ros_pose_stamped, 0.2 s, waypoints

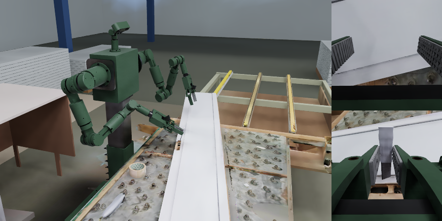R 444 -28 149, 77 35 -54, 29 -94 -21, 19. L 402 427 183, 31 -2 -95, 0 -100 2, 85. Camera 953 -1675 915, -32 88 -34, 94 35 0
right_pose: {position: {x: 0.4443, y: -0.0278, z: 0.1485}, orientation: {x: -0.873, y: -0.079, z: -0.454, w: 0.161}}
right_gripper: {position: 0.0185}
left_pose: {position: {x: 0.4021, y: 0.4268, z: 0.1828}, orientation: {x: 0.987, y: 0.000, z: 0.159, w: 0.010}}
left_gripper: {position: 0.0852}

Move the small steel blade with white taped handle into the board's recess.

right_pose: {position: {x: 0.4540, y: -0.0079, z: 0.1517}, orientation: {x: -0.900, y: 0.005, z: -0.379, w: 0.217}}
right_gripper: {position: 0.0150}
